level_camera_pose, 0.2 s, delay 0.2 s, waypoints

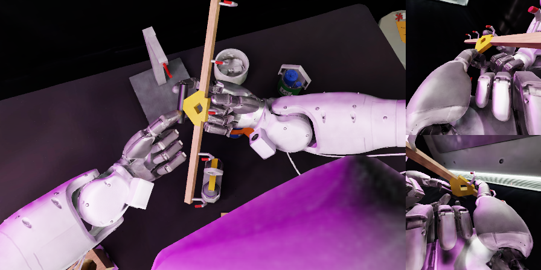R -8 510 242, -58 -71 -40, 80 -42 -42, 70, tips -51 -59 196, -48 -145 201, -24 -81 96, -2 -80 90, 17 -88 80. L -38 530 227, 65 -67 37, 51 74 44, 13, tips -40 84 185, -39 112 190, -24 86 93, -4 87 86, 15 92 76. Camera 795, 0 94 33, 100 0 0
R498628310442429460580458458070t500500500i500500500m500500500r500500500l500500500 L490633307565433537551574544013t500500500i500500500m500500500r500500500l500500500

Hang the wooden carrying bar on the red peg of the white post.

R505629318441430460580457458072t500499500i500501500 L490632307564433536552573544000
